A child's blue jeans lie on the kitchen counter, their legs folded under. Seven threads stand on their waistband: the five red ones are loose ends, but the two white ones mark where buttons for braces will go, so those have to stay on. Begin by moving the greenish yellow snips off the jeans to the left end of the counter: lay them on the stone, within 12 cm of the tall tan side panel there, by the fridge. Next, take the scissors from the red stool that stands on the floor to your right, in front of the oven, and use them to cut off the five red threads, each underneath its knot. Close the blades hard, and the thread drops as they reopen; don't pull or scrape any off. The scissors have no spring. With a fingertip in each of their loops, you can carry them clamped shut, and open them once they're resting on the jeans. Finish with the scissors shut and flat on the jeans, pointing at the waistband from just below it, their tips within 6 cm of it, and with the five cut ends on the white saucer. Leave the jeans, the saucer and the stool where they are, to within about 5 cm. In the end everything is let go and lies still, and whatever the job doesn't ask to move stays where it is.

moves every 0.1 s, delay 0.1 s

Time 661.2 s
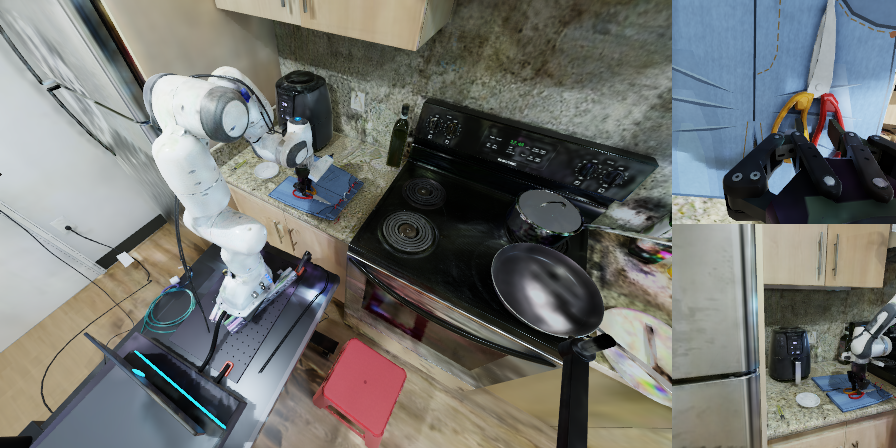C553 R465714458499600500452499412037e429569379

R502506502500501499519
R502506501500501499510
R502506501
R501505501
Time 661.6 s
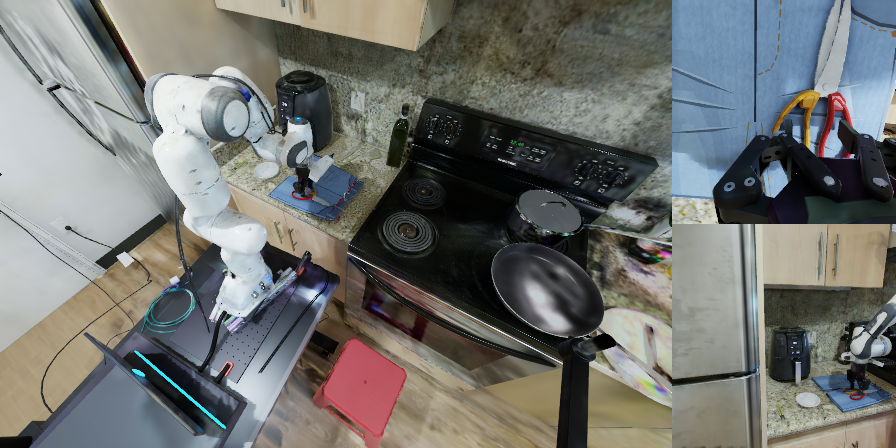C553 R466714458499600499451499413058e429570380

R501504500
R501502500
hold
hold
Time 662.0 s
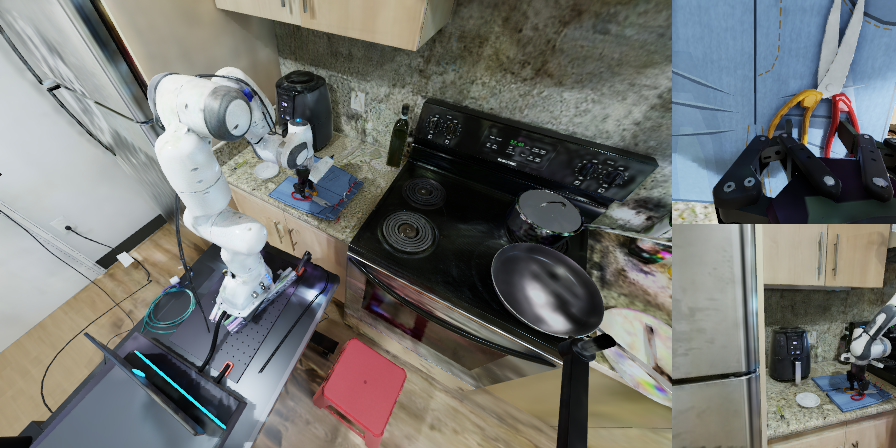C553 R466715458499600500451499413058e430570381

hold
R507498499
R514498499
R518498496
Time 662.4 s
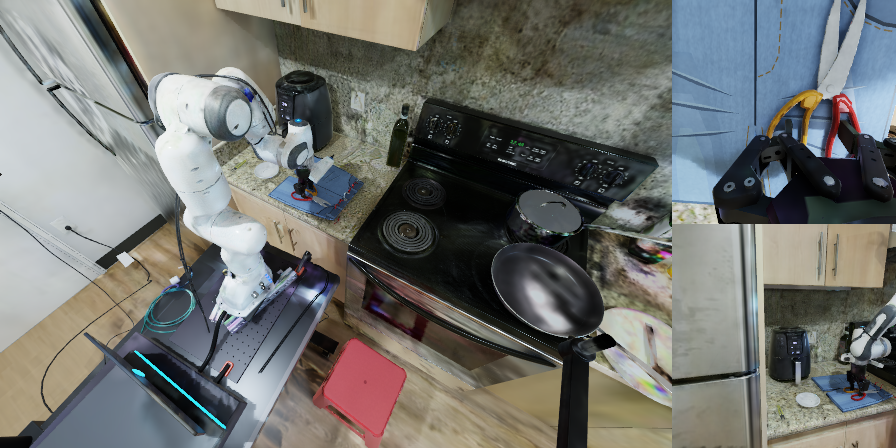C553 R466715458500600499451499413058e430570381

R519499494
R517499493
R516500494
R514500494
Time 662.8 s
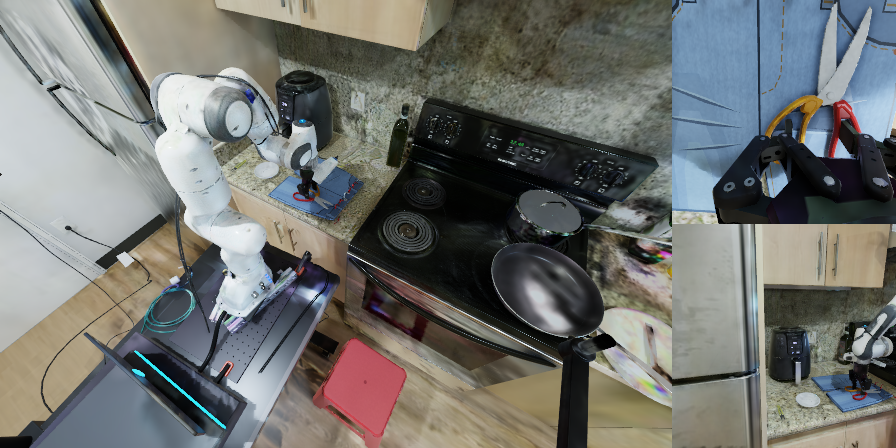C553 R471715457500600500449500414058e431570381

R513500494
R512500494500497501500
R512500494500497501500
R511500495500497501500
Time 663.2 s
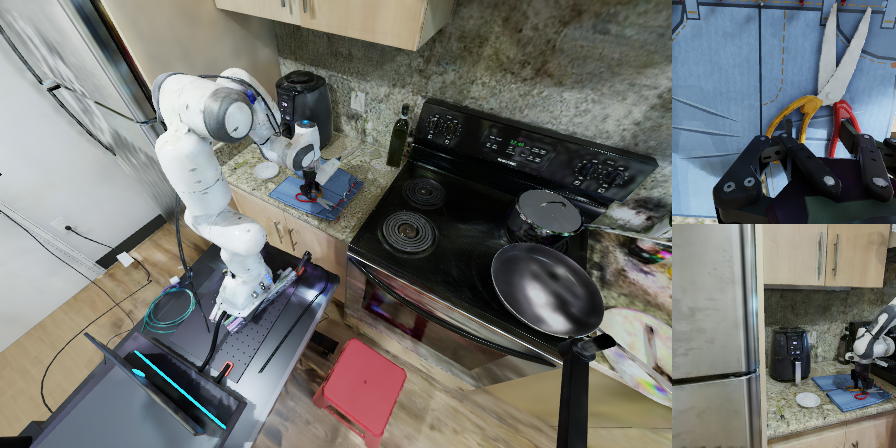C553 R474715455500600500448500414058e431570380

R508500496500497501500
R505500498500497501500
R504500499500497501500
R503500499500497501500
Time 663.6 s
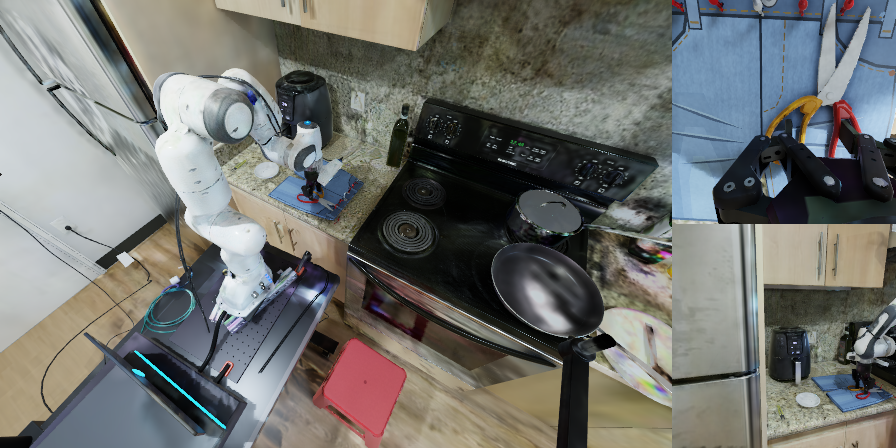C553 R475715455500600500448500414058e432570380

R503500499500497501500
R503500499
hold
hold
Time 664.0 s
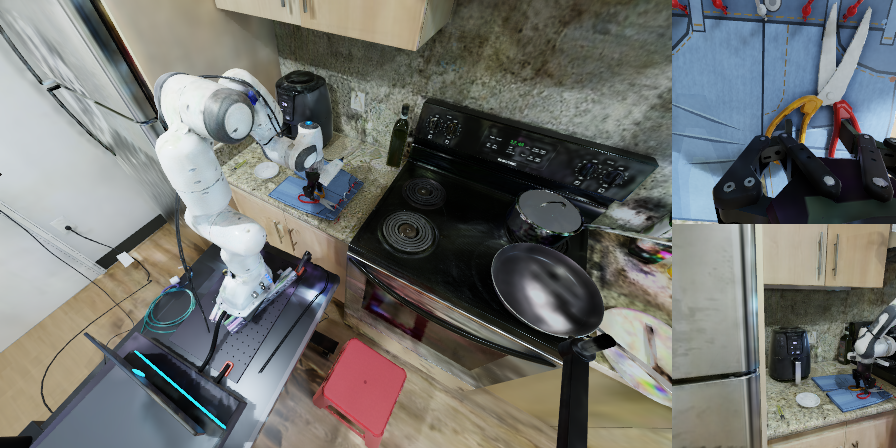C553 R476715454500600500450500413058e432570380

R497500501
R496500501
R496500501
R497499501
